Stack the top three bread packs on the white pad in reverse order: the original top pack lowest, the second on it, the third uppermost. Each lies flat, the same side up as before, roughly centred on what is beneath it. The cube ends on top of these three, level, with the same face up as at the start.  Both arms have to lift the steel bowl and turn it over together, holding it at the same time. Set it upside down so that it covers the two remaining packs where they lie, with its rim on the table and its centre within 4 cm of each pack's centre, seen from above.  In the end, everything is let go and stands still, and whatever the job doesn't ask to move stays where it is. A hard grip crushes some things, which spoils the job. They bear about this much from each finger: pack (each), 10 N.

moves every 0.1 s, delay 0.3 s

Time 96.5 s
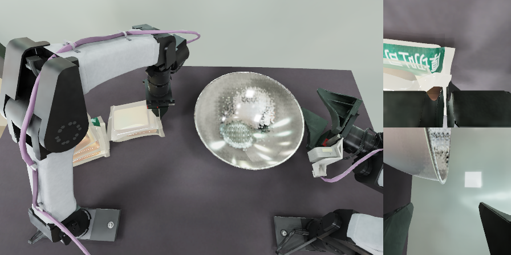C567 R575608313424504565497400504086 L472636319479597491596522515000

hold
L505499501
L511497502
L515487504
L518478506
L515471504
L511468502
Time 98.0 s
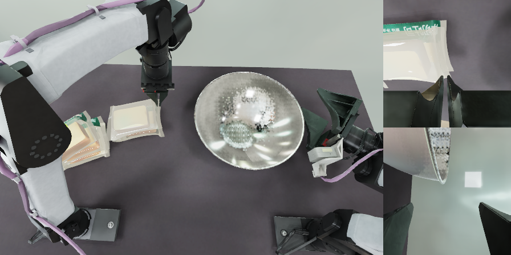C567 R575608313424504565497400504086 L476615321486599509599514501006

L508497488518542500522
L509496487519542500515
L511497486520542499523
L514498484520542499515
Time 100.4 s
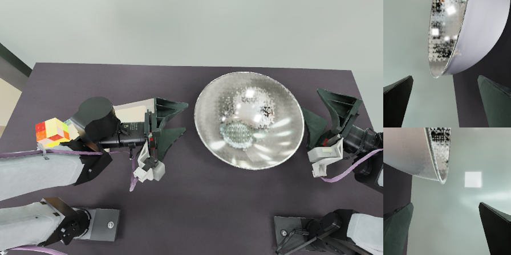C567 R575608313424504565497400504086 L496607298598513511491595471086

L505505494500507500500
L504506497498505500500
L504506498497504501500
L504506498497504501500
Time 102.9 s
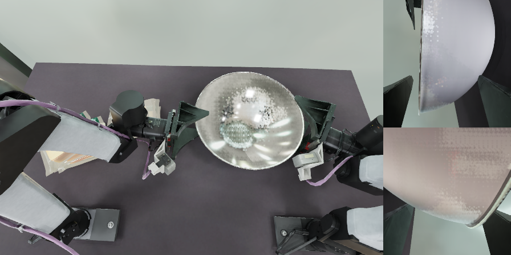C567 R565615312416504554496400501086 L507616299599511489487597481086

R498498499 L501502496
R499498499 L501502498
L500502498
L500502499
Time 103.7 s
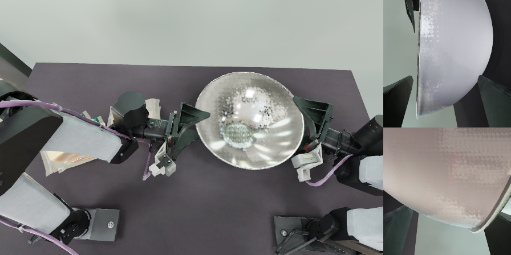C567 R564615311416505554496400503086 L508617298599511488487597481086

R496501499 L503501500
R492502499 L507501501
R493503499499500501460 L507501502500500501480
R498507500496500503460 L504499504500499500480
R499507500495499503475 L502497505501498500488
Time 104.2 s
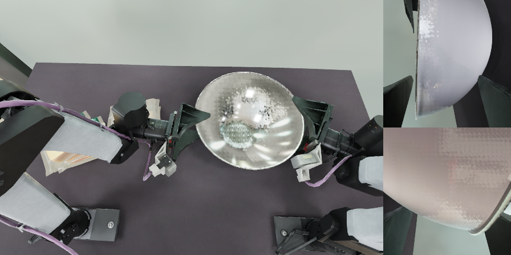C567 R563614311416505554495400501086 L508617298599511488487597481086

R498505499495498504486 L503494505502499499495
R498503499496498503486 L503492505503499499495
R498503499495498503486 L503492505503499498495
R491494498496497503490 L497484503503498498505
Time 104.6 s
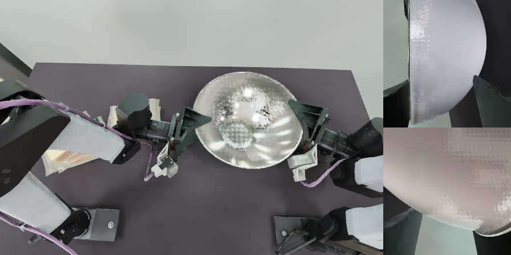C567 R562615312417505555494400499060 L509619297598513487485596479073

R485484498497496502490 L491477502503497497500
R474470497497494503490 L481463498504497496500
R466456496499491503490 L473452495505497494500
R458446495499486505505 L468440490507498492500
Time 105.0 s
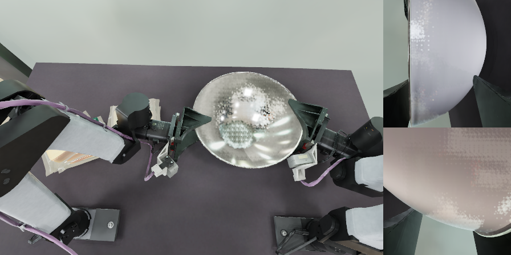C567 R562615312417506556494400501060 L509619297598513487485596477073

R453440495500483507500 L466431488508500491500
R452440494499480511514 L464425485509501490500
R451444491499477512500 L463422483509503490500
R453453486493476513500 L465422481506503490500
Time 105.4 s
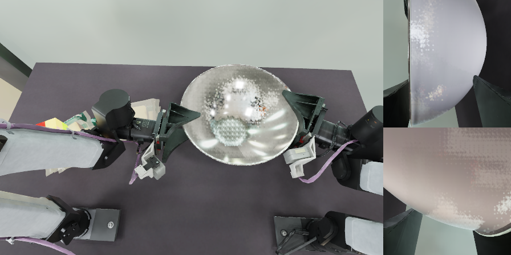C567 R553603313415506552494400502060 L501608295599511492488596475073

R457461486486477513494 L467421479503503491500
R460470484478478512492 L472422481495500494500
R461476481472479510493 L476422485486496497500
R467476479471481508493 L481427493480491499490
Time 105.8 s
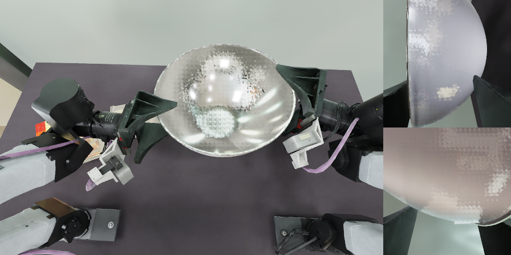C567 R540584313408493538507400499074 L489588290600503491495597475073

R472474476472483506490 L485433499478487500490
R477473475473484504504 L489441505477485501504
R480473476474485503500 L491446509477483501500
R484473477475486503500 L492452514476482501500
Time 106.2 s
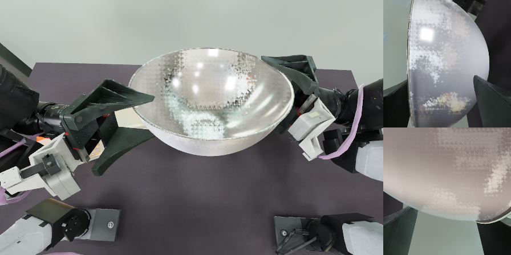C567 R531579311404492528518408534073 L483568281599500487494588453074

R486473477475487503500 L493457517475482501500
R488475478474488503500 L494463520473482501500
R491476480474489503500 L494466523472483501500
R492479481473491503500 L494474527471483501500
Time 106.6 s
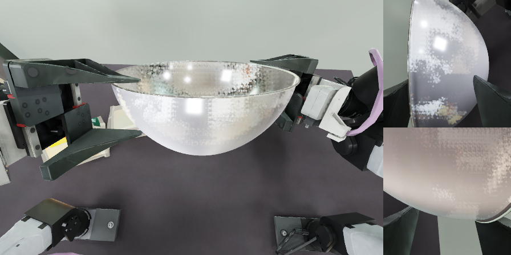C567 R526577306402497520516427567070 L481553278600502493494568427073

R493479482472492502500 L493479529469484501500
R493480483472493502500 L492485532468485502500
R494478485473494502500 L492489533468486502500
R494480487473495502500 L491495535468488502500
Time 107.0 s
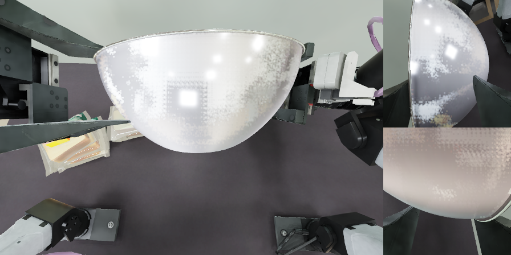C567 R524576302401500513511456589069 L481542280600503499498541409072

R494481489472496502500 L490501537468488502500
R493484492471497502500 L490507539467489502500
R491486495470497502500 L490512540467489502500
R490487498470497502500 L488519542466489503500
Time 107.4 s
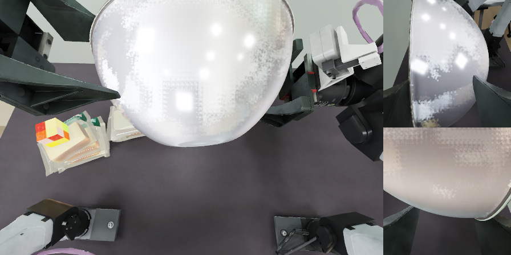C567 R523576297400503507507490599069 L480537287600506502502506400072

R489487500469498502500 L487522542466490504500
R487489504470498502500 L486528542467490504500
R486491508471499502500 L486532542469491504500
R484494511470498502500 L484537540469490505500
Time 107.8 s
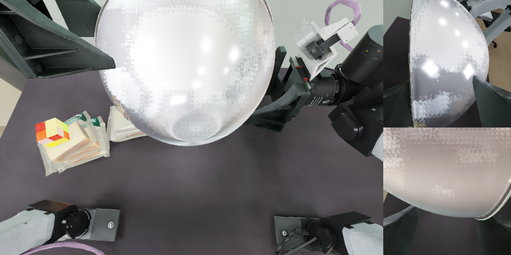C567 R521579294400504502503528596069 L478540298600509503506467406072

R483496513470499502500 L483541540469491505500
R481498516469499502500 L480545538470491505500
R480499519470499501500 L478547536471491506500
R477501522469498501500 L475550534471491506500
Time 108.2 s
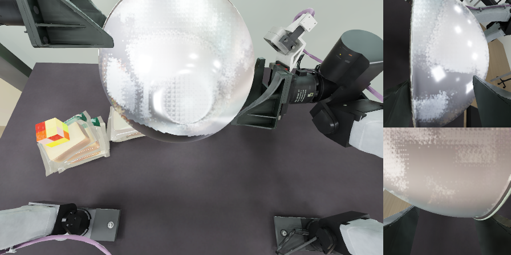C567 R517582294400504495498560580069 L473547309599512503511434426072

R476501526471498501500 L473551532473491506500
R473503530470498500500 L470555529473490506500
R471505531469498500500 L467558526472491506500
R468509532471500499500 L464562522474491505500
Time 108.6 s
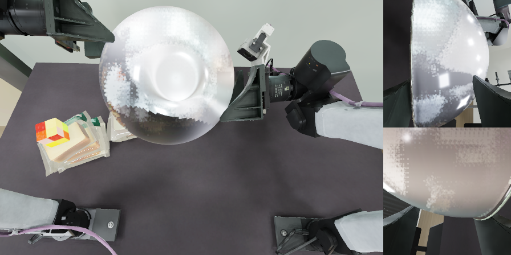C567 R512588296401501486493585552069 L467560320599515505515411457072

R467512534471501497500 L462566519477492504500
R468513535478504497500 L463563512483493503500
R470513536484507497500 L464559506489494503500
R474512534492509497500 L470551499495495503500
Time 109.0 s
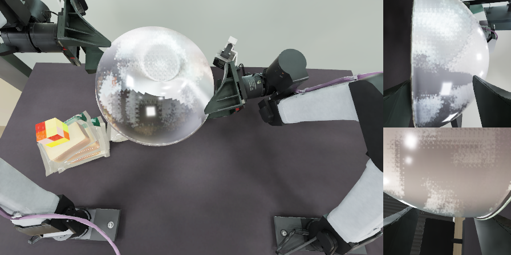C567 R504596301403500475494598521069 L456577330598516510517402490072

R478511533498511497500 L474546495499496503500
R482508531505512499500 L481538492502498504500
R485506528508511500500 L486532492504500505500
R489502525509510501500 L491524491505501505500
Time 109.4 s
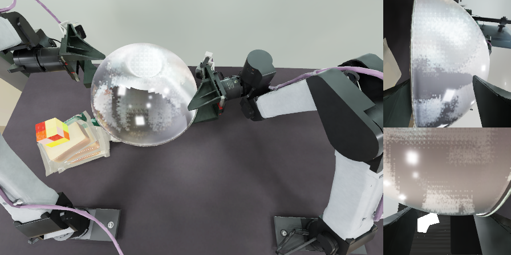C567 R495604305405502469503600496070 L445593334597515518513401508072

R492498523509509502500 L495520491504502506500
R493495522508509502500 L497517490504503506500
R494494521508509502500 L498516491503503506500
R494493521508509502500 L498515491503503506500
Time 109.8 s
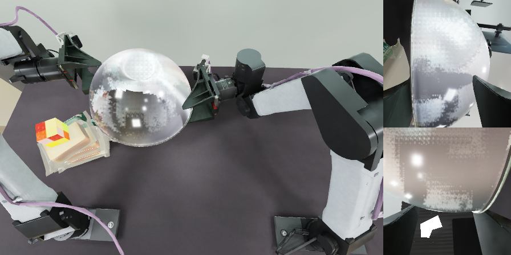C567 R493607307404504472506600494070 L441598334597513522511401509072

R494493521507509502500 L498515491502503506500
R495493520507508502500 L499514491502503506500
R495492517506507502500 L501513492501504506500
R495492513506506502500 L503512492501505506500
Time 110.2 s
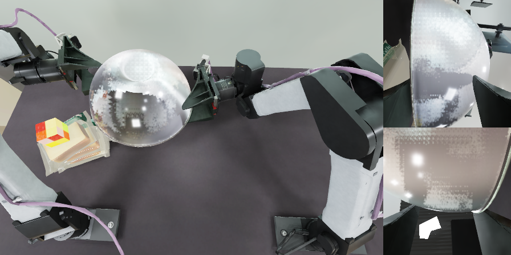C567 R492608308404504473506600495070 L440598334597512523511401507072

R496492513505505502500 L504512492501505506500
R496491512505505502500 L504512493501505507500
R496491512505505502500 L504513493500505507500
R496490512505505501500 L504512493499505506500
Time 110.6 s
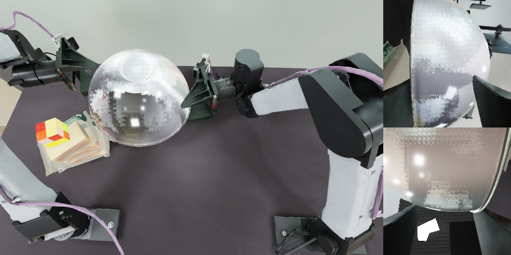C567 R492609309404504474505600496069 L439599334596511525510401506072

R496490512505505501500 L505512493499505506500
R496490511505505502500 L505512493499505506500
R497490510504505502500 L505512492499506506500
R497490510504505501500 L505512492499506506500
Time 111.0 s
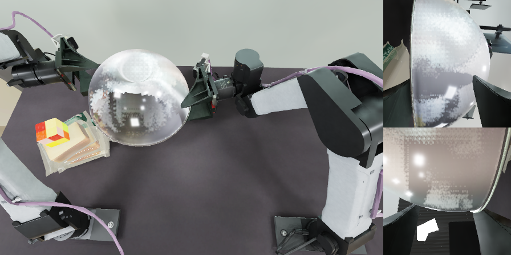C567 R492609309404504474505600497069 L438599334596511525510401505072

R497491510503505501500 L505513493499506507500
R497491510503505501500 L505513494499506507500
R497490510503505501500 L505512494499506507500
R497490510503505501500 L506511493499506507500
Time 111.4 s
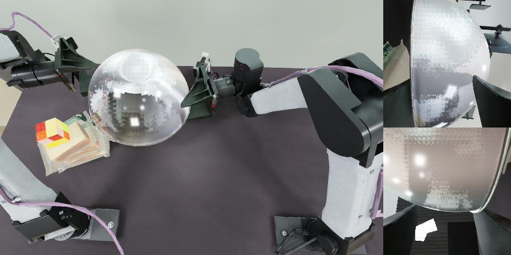C567 R492609309403504474505600498069 L438599334596511525510401505072

R495493510503505501500 L503516493499505507500
R493496511503505500500 L501521493499504506500
R493501513503506499500 L499528492500503506500
R492506514503506498500 L497535491500502506500
R494513514503506497500 L498542490501501506500
R495517512503505497500 L500546489501501506500
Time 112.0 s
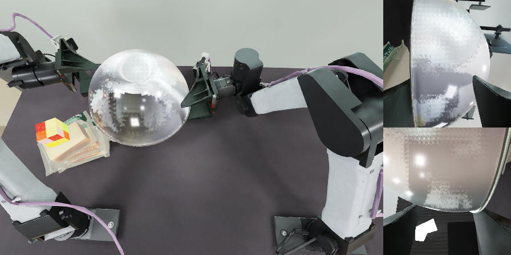C567 R492609310403505474505600498069 L438600334596510526510401505072

R496518508504505498500 L503544487501501507500
R497517505504505498500 L504542486501502508500
R497512501503504499500 L506536485500503509500
R498509496503503500500 L509531485500505510500
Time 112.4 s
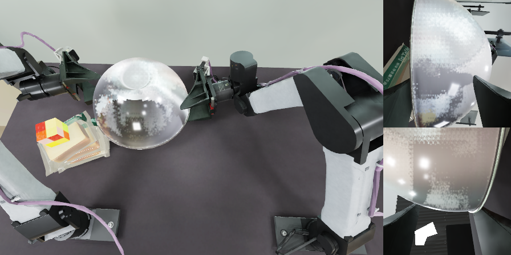C567 R491616311403508477509600497070 L436609332595509531508400504073

R499506494 L511527486499506510500
R499502493 L511524487499506511500
R498499494 L511521489499506510500
R497497495 L510519490499506511500
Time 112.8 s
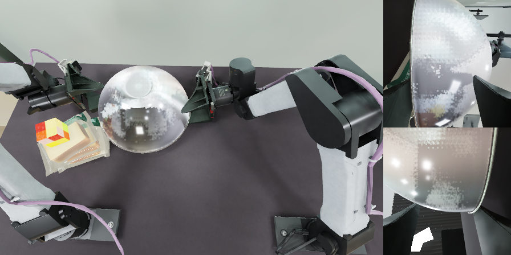C567 R492622312402510480511599499070 L435616330594507534507400502073

R497495496 L509516491499506511500
R497495496 L509516491499506511500
R496494496 L509515491500506511500
R496494496 L509515491500506511500
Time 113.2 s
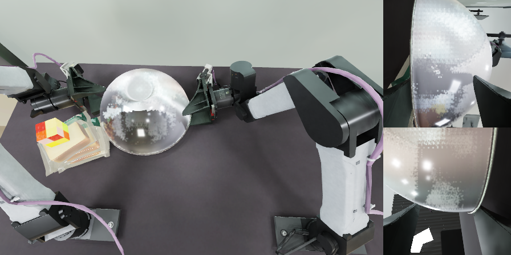C567 R492624311402510481511599498070 L435617329594507534506400503073

R496494496 L509515492500506511500
R496494496 L509515492500506511500
R497494492 L513517488500506511500
R498494487 L517518485500506511500
R498493485501499501518 L505517486500508515515
R496490486502499502518 L491515489501509520515
R496492487499499500511 L488513496507509521510
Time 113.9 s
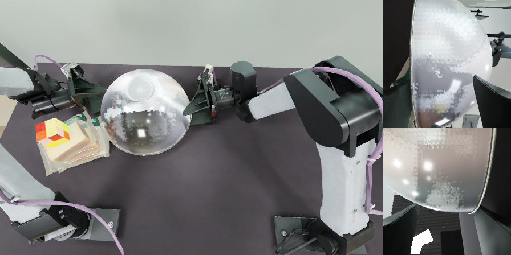C567 R493624311402511482511599498070 L436619329594507534506400503073

R498497484498498499500 L486511505512506516500
R499497483498497500500 L488510504508505517500
R500497483498496500500 L489509503506505519500
R500497483498496500500 L482502507504500515500
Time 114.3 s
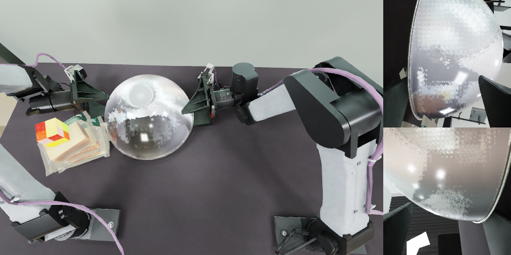C567 R492623312402510484510600501087 L436622324594522526521402504087

R500497483498496500500 L478491511503496507500
R501497485498496500500 L473485514502493504500
R502497489499496500500 L468482515502490501500
R503498494499497500500 L473481514501490499500
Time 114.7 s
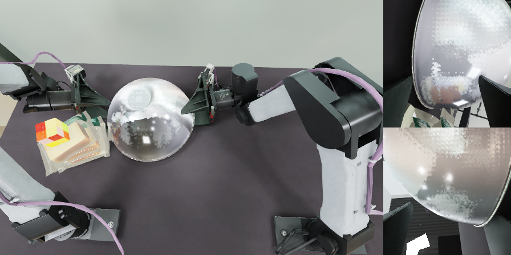C567 R491623311402510485510599500087 L433627324591535523537407498087

R504498496 L481479512501492497500
R504498497 L490479511501494496500
R503498498 L494479511502495495500
R502499499 L496480511502495495500
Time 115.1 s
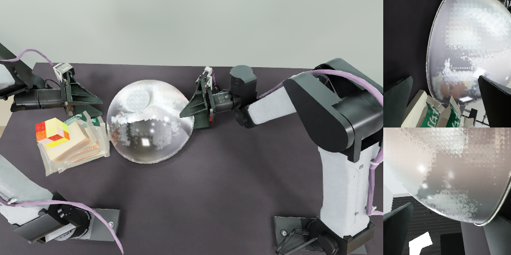C567 R491623308402511484511599499087 L425627326587541528543410499087

R502499500 L496479511502495494500
R502499501 L496480511502495494500
L496480511502495494500
L498482510502495494500
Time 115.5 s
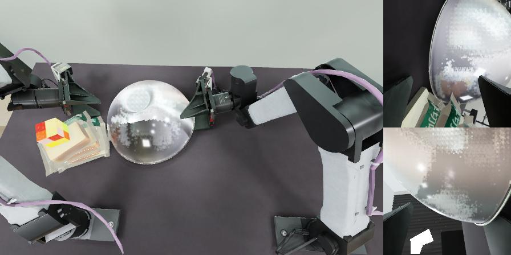C567 R491622307402510482511599498087 L424627326586542528544410500087

L500485507502496495500
L501488505501497496500
L500491503502498498500
L500494502
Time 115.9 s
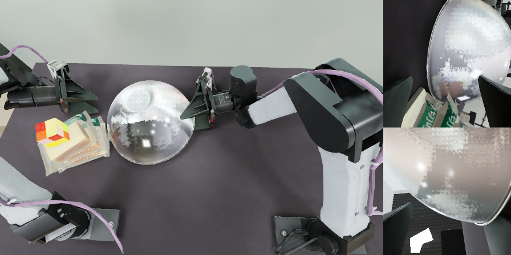C567 R491622307402510481511599498087 L423625327586540530542409500087

L500497501
hold
L500502499
L500503499
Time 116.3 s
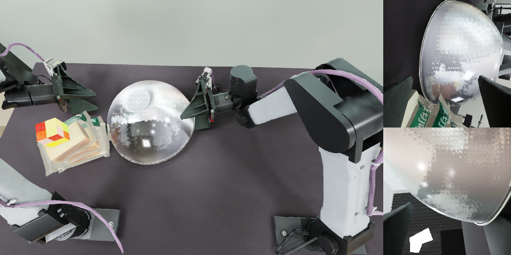C567 R491622307402510481510599499087 L423622328587537533539408501087

L500503499
L500503499
L500503498
L501502498
L500502498
L501502498
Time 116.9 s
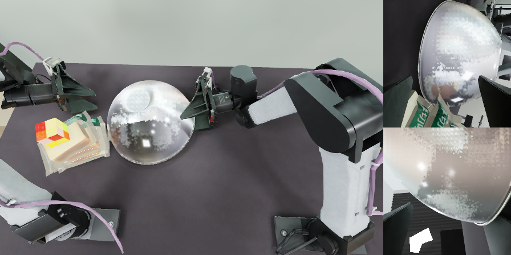C567 R491622307402510481510599499087 L423622329587537533539408500087

L501502498
L501502498
L501502498
hold
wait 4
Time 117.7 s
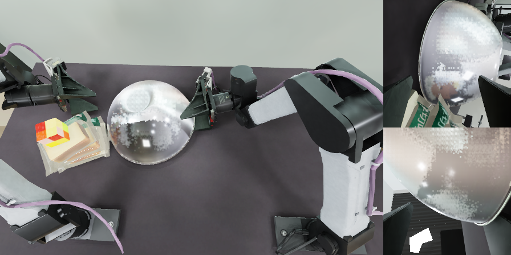C567 R491622307402510481510599499087 L423622328587537533539408501087

R499500502
R497500503
R496500504
R494500505
R493500507
R491499508
R491500509
R492501508
R493503507
R493505506
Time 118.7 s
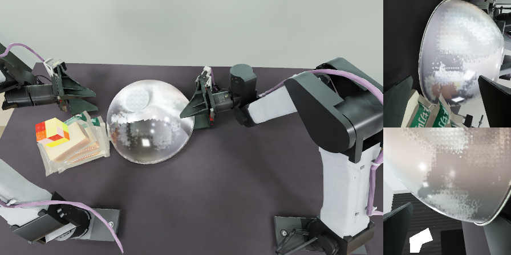C567 R491622308402510481510599499087 L423622328587537533539408501087

R494505505
R494505505
R494506504
R494506504
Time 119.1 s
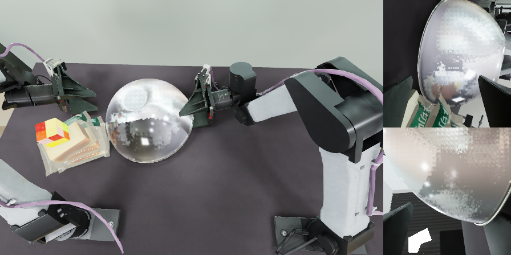C567 R491621309402510481510600500087 L423622328587537533539408501087

R495507503
R496509501
R497509499
R498506498
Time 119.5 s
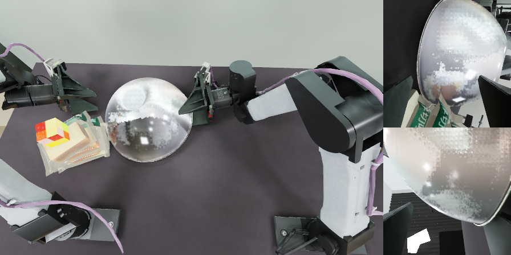C567 R490620310402509482509600501087 L423622328587537533539408501087

R499502499
hold
hold
R501503501500501495500
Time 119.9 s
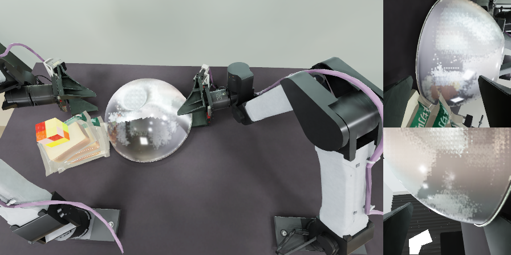C567 R489622310402510482510599499087 L423622328587537533539408501087

R502507503499503490500
R503508503502504487500
R506512503504505486500
R509512506506506487500
R510512508506507489500
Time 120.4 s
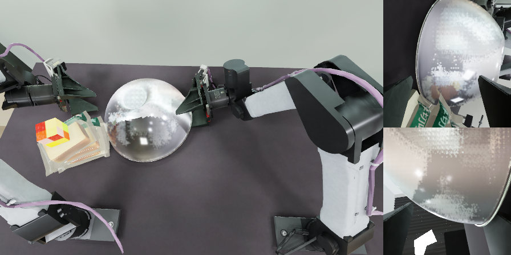C567 R488623310403516481518598494086 L423622328587537533539408501087

R511513510505510487500
R512516511505512486500
R512517512504513484500
R513519512504513483500
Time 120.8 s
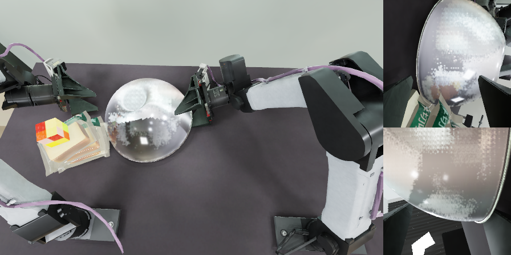C567 R489623310405525481526596496088 L423622328587537533539408501087

R513519512504513483500
R512518513505512484500
R510507509506509490500
R509498506506505494500
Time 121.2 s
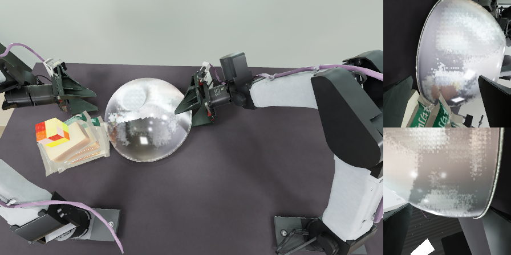C567 R490624311407535486536593494088 L423622328587537533539408501087

R508497503505504496500
R508497501504502497500
R507497500503501498500
R507496499503501499500
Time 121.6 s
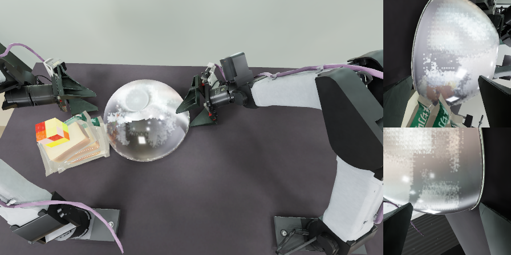C567 R492628314411546495546588491087 L423622328587537533539408501087

R506496498
R504497497
R502498499
hold
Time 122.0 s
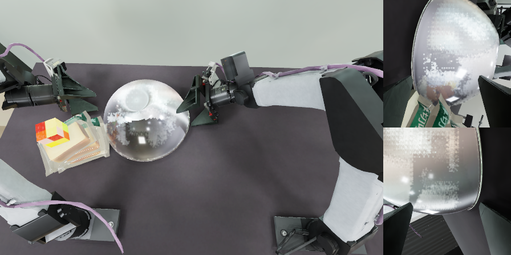C567 R492628314412548497548588492087 L423622328587537533539408501087

hold
hold
hold
hold
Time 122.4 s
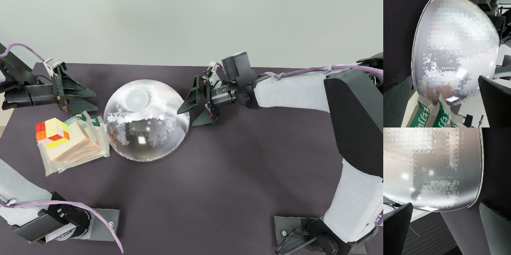C567 R493628314412548498548588494087 L423622328587537533539408501087

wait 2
R512496499500502500500 L491497505494496501500
R524494498500505500500 L483495509489492502500
R532487499500507500500 L465492507480484504500
R532483500500508501500 L449489505474477507500
R524485499500506501500 L437491494470471509500
